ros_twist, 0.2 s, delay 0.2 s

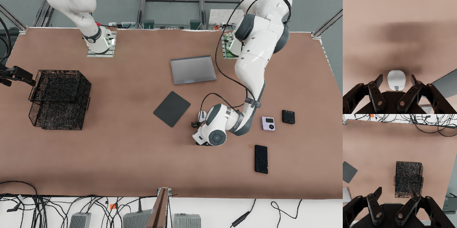R 553 -551 415, -4 -3 -100, 3 -100 3, 88. L 591 223 14, -41 3 -91, -6 -100 0, 87. Camera 837 26 931, -32 0 -95, -1 100 0

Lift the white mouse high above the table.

right_twist: {linear: {x: -0.022, y: 0.063, z: -0.016}, angular: {x: 0.00, y: -0.04, z: 0.08}}
right_gripper: {position: 0.088}
left_twist: {linear: {x: -0.001, y: 0.001, z: 0.002}, angular: {x: 0.00, y: 0.00, z: 0.00}}
left_gripper: {position: 0.087}
